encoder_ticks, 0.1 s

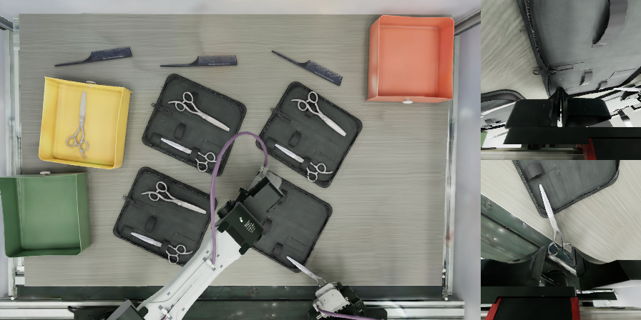R joints 43 21 22 -60 8 3, 95 -245 59, 46 25 -85, 60 -79 10, 56. L joints -47 133 105 -59 11 -18, 263 -34 16, -11 -18 -98, -46 -86 21, 0. Camera 450 -5 844, -3 -2 -100, 1 -100 2
2542,2282,2294,1366,2135,2077,56,1508,3567,3248,1380,2170,1838,0

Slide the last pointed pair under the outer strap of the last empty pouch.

2543,2285,2302,1372,2136,2076,15,1506,3580,3241,1393,2169,1834,0
